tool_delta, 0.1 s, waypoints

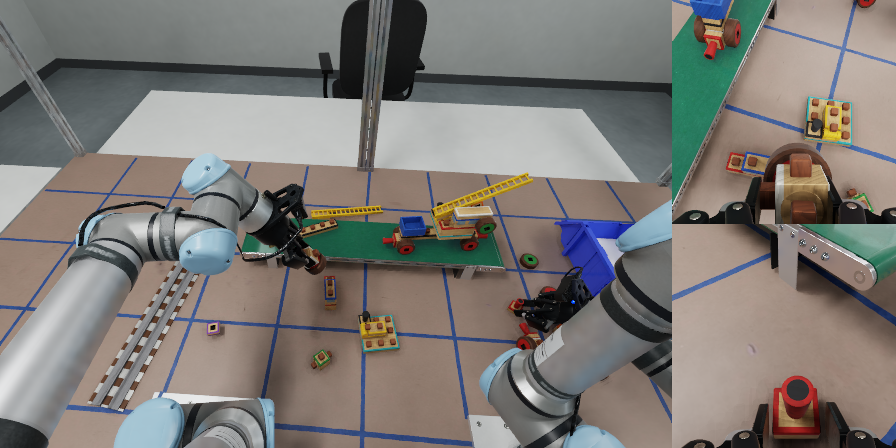R 531 873 482, -52 71 48, 68 0 74, 41. L -56 627 473, 52 85 8, 24 -5 -97, 43. Camera 897, 1 74 67, 100 -1 0

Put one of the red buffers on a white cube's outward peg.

R501500507499500501460 L500500500500500502460
